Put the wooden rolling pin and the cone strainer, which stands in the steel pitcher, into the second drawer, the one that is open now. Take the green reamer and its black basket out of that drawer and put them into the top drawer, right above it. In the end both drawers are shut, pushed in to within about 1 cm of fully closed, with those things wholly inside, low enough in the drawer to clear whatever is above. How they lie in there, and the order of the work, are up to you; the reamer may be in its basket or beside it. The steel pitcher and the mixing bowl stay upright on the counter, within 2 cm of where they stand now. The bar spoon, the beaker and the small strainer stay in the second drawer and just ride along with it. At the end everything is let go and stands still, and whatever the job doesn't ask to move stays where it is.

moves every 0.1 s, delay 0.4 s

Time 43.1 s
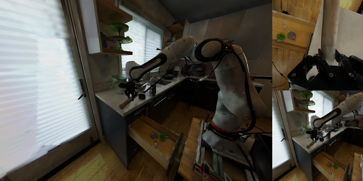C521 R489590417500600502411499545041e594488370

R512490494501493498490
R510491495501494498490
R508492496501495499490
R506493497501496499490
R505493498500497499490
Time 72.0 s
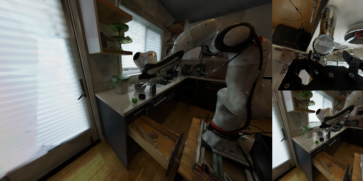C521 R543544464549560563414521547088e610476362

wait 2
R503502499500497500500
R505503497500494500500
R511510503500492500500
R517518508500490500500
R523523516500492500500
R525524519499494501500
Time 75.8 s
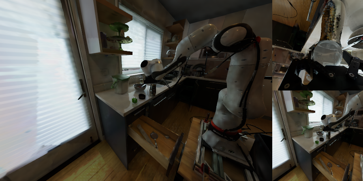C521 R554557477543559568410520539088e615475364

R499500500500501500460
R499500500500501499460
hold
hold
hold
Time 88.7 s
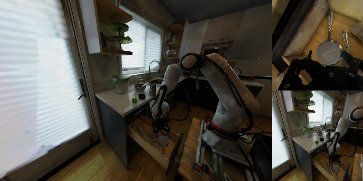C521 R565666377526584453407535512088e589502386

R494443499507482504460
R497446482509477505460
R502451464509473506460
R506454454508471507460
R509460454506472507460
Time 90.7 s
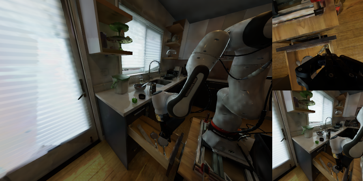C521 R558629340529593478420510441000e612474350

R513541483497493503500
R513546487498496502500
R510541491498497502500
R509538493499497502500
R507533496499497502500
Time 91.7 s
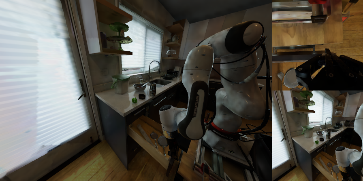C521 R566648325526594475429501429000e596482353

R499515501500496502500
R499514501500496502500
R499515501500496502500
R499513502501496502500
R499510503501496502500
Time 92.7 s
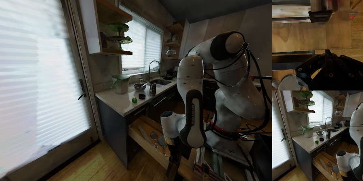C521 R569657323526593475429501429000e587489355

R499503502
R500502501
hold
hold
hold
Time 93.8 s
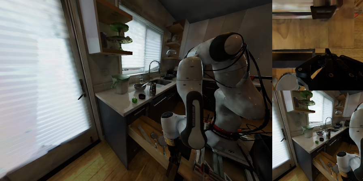C521 R568658324525594477432500427000e586490354

R456500539498483498500
R457500538499484498500
R456501537501484498500
R457501536502483497500
R460501531503484497500
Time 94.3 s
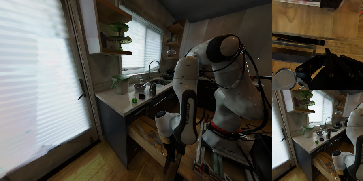C521 R563658329532592479444500417000e585491355

R459502531504483497500
R458502532505483498500
R459502530506484498500
R457502531508484499500
R455502533509484499500
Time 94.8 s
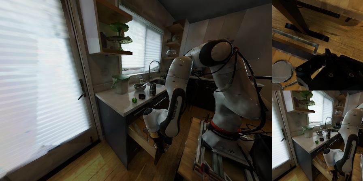C521 R550658343538592488463503407000e582494356

R459502529509486499500
R458503530510485499500
R457503532512485500500
R462502528511487500500
R460502529513487501500
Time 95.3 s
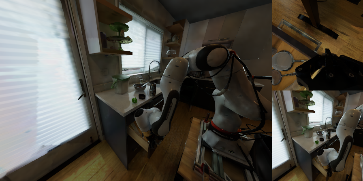C521 R539658354540591504483512402000e578499354

R458502531515487501500
R465501525513490501500
R462501527516490502500
R460501529518489503500
R468500523515492502500
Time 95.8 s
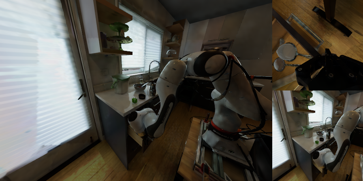C521 R527658365538590524502525403000e574503349

R465500524516491503500
R464499527518490504500
R461499531521489505500
R458499533523488506500
R457498533524488506500
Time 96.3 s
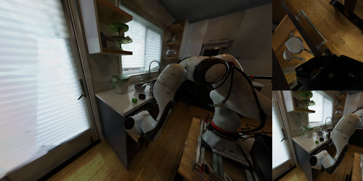C521 R517658374531584545516542411000e570509343

R457498532525488507500
R457498531525488507500
R459498530525488508500
R468499522518492506500
R471499520517493506500
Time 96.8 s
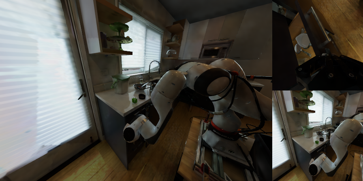C521 R506658384518572567527562427000e567516335

R474499518515494506500
R476499517515494506500
R480500513512495505500
R482500512511496505500
R484500510509496505500
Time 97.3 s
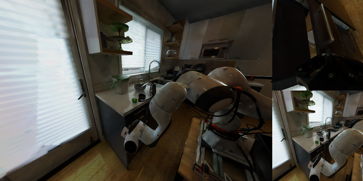C521 R496658393504554584532579448000e564527327

R485500510509497505500
R486500510508497504500
R486500509508497504500
R486500509508497504500
R487500508507497504500
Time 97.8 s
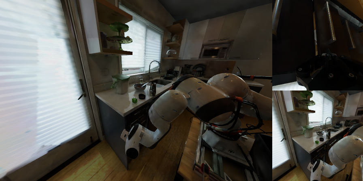C521 R491658397495542591532586461000e563534323

R489500507505499504500
R492500505504500503500
R494500504502500503500
R495500503
R496501502
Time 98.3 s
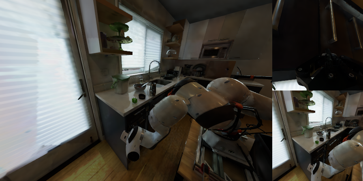C521 R488657399491535593532590470000e563538321

R496501503
R496501503
R496501502
R496501502
R496501502
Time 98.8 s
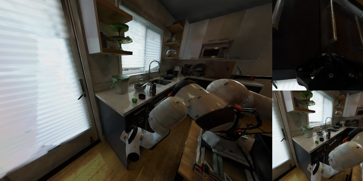C521 R488657400490533594531591471000e563540321

R496501502
R496500502
R496500502
R502499497
R509498491
R520493482499502500500
R532489473498504499500
R534490475498505498500
R543475475496509497540
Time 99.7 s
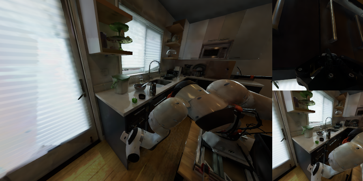C521 R488657400489532594530591472000e563540320

R549461478494513496540
R553447483493513496538
R554438486492511495528
R552434495493507495519
R550433502494503495509
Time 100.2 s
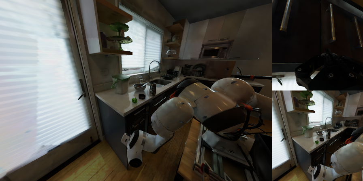C521 R491653394490529595528592475008e565535317

R539439518496496496500
R530445530498491497500
R526467523497493497500
R526487511495496498500
R524502497494499498500
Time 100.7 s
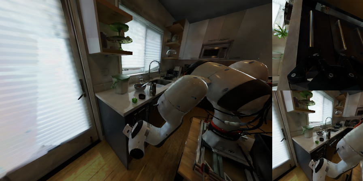C521 R498631394496530595526592472042e572516318

R521508490494500498500
R518509489495500498500
R517508490495500499500
R515505492496501499500
R512502495497501499500
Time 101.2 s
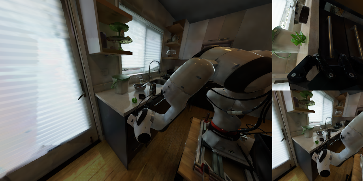C521 R501618403489528595529593476041e578504321

R507500498
R503500500
hold
hold
R499502501
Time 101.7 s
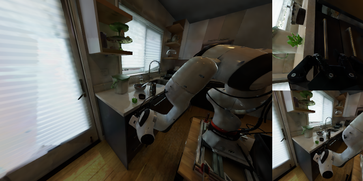C521 R505620401489531594530592473041e579502321

R499502501
R499502501
R499502502
R499502502
R498501501
R498501501
R497503505
R496504510
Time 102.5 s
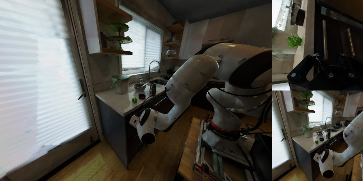C521 R506619400489532594530591472041e580501322

R495506517
R494508521
R493507521
R492504516
R491503514
R491502512501497501500
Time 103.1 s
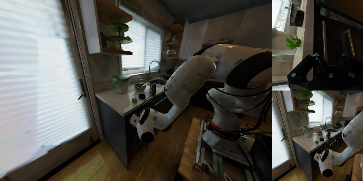C521 R506621403491533594529591471041e579502323

R491502511501497501500
R491501512501497501500
R491501513
R492501513
R492501511
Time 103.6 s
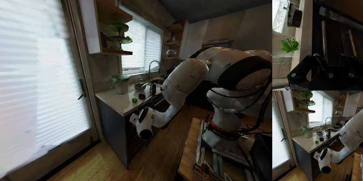C521 R506623408492533594530591470041e576504325

R493501508
R492500505502498501500
R493499503502498501500
R493499502502498502500
R494498502502498502500
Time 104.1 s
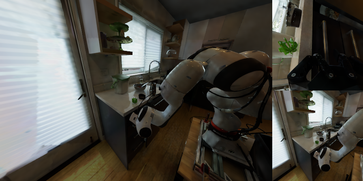C521 R506624411492534594530590470041e575504326

R494498502
R494498502
R496498502
R498499501
hold
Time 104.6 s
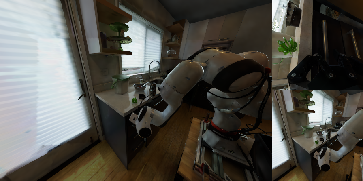C521 R505624412491533594530591471041e575505326

hold
hold
R500500499499500499460
R501500499499500499460
R501500500499500499462
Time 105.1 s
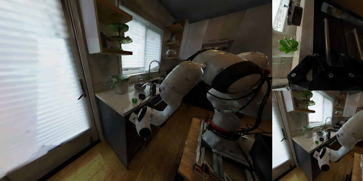C521 R504624413490532594529592472041e575506326

R501499500500500499472
R501499500500500499483
R501498501500500499485
R501498501500500499485
R501498501500500499485
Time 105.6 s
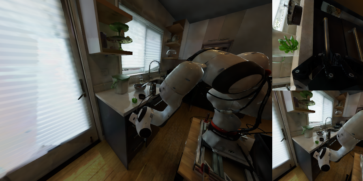C521 R504624412489532594529591472016e575506325

R501498501
R501498501
R501498501
R501498501
R507498495
R514498489
R525498479
R535498469
R535498469
R541498464
R544498461
R542498462
R545498460
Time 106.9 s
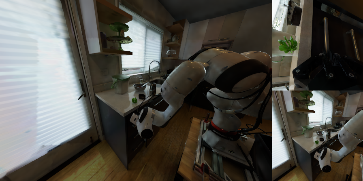C521 R506624409489532594531591472015e576504324

R547498459
R544498461500502502490
R546498460500503502490
R545498460500503502490
R543498462500503502490
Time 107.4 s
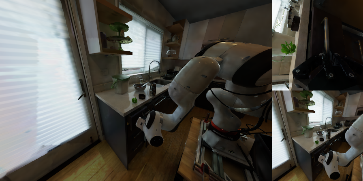C521 R517624399488532594532591473015e581499321

R534498470499503502490
R531498474499502503490
R527498477499502503490
R525498479499503503490
R524498480500503503490
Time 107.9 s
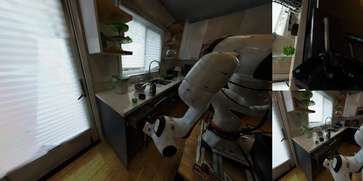C521 R529624388488532594532591473015e587495318

R523498481500503503490
R521498482500503503490
R520498483500503503490
R519498484500503503490
R519498484500503503490
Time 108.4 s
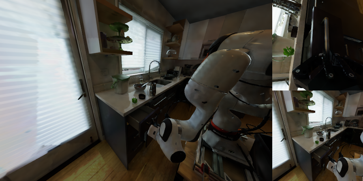C521 R535624383488532594532591473015e589493317

R518498486500503503490
R516498488500503503490
R514498489500503503490
R512498491500503503490
R512498491500503503490
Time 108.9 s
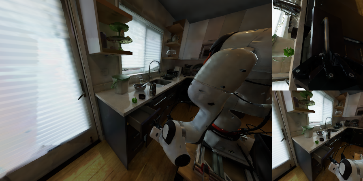C521 R538624380488532594532591473015e591492317

R511498492499502503490
R508498494499502502490
R505498498
R501498501
R499498503
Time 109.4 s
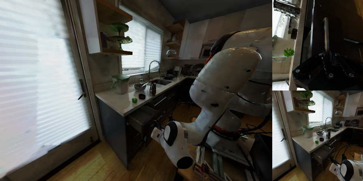C521 R540624378489532594532591473015e591492316

R498498504
R498498504
R498498504
R498498504
R498498504
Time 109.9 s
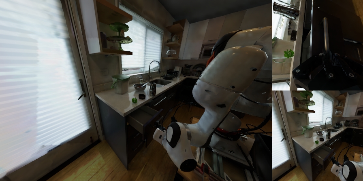C521 R542624376489533594530591472015e593491316

R498498504
R498498504
R498497504501500500525
R498497504501500500525
R498497504501500500525
R498501501500499499515
R500503490500498498506
R501502479500497498500
R503497465500498498500
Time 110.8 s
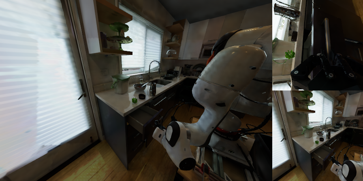C521 R542623378490532594528592472029e593490316

R505492453
R504493459
R503488456500507500500
R504485456500516501500
R499476463499522502500
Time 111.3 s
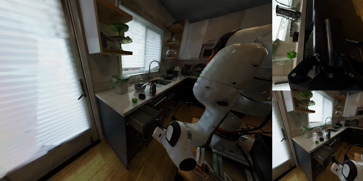C521 R542621375491532594528592472040e594489317

R493469470498524502500
R485468492497524503500
R480469510496525504500
R477475524495524505500
R475481530494523505500
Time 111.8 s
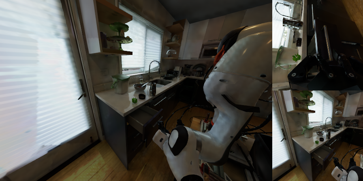C521 R544613363505531595520593469040e598487316

R478488524495518504500
R477491521494516504500
R476493520494515505500
R475494519494514505500
R473494523493513506500
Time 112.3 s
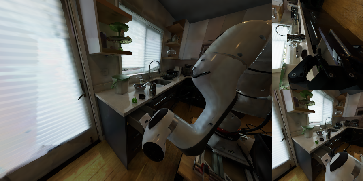C521 R538599370531536588502592461040e596485323

R471494525493513506500
R469495526492512507500
R467496527491511508500
R466497528491510509500
R464499529490509510500
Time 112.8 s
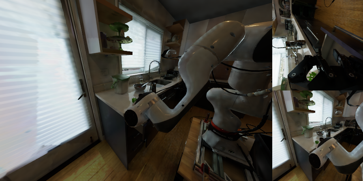C521 R532593383544545577486589456040e594485329

R470504518493506507500
R469504519492504508500
R468504520492504509500
R465503525490504511500
R470505519492502508500
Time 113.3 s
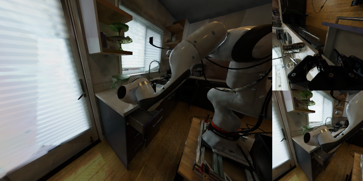C521 R525586398551558564469581451040e592485337

R471503522491502509500
R471503523491501511500
R469501526490501512500
R471498531489501514500
R472496534487500515500
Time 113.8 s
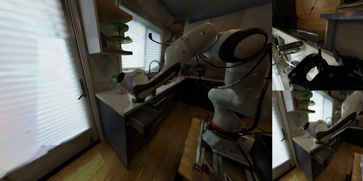C521 R519583409548569554456572447040e592485343

R474496530488499515500
R477496530488498516500
R479496530488498517500
R480498523489497514500
R483499523490497514500
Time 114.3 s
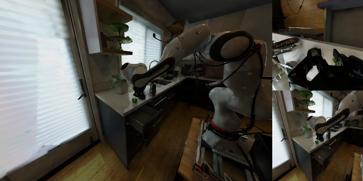C521 R514579423539582542443557441040e593484350

R484500521491496514500
R485502518491496513500
R486505512493496511500
R487511507494496509500
R487516502495496507500
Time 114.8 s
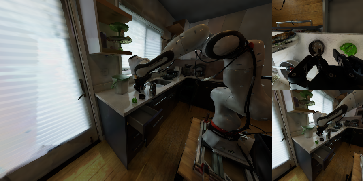C521 R513574438522593529433536435040e598482357

R487520499496496506500
R487521498496496506500
R488521497497497505500
R488520497497497505500
R488519497497497505500
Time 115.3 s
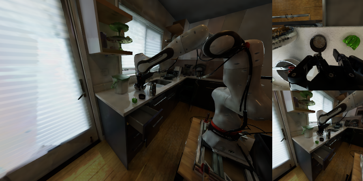C521 R514572446510597522430523432040e601481360

R488518497497497505500
R488516495498497503500
R488515493499497502500
R486514491499497502500
R485513491499497502500
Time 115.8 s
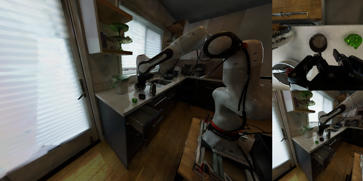C521 R514575448505598518430516431040e601481362

R486513491500497501500
R487513492
R489512493
R492510497
R495506500
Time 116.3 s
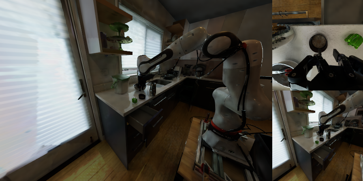C521 R514576449503598517430514430040e601481362

R497503502
R499500502
R499498502
R499497502
R499497502
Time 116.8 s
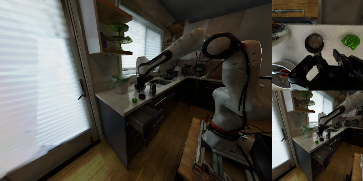C521 R511579446502599517431514429040e600481362

R499498502
R500498501
hold
hold
hold
hold
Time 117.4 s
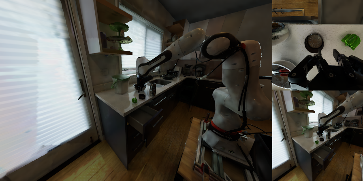C521 R511579447502598518431514429040e600482362

R501509501
R501518502
R501531504
R501538506
R501537507
R502534507
R502529505
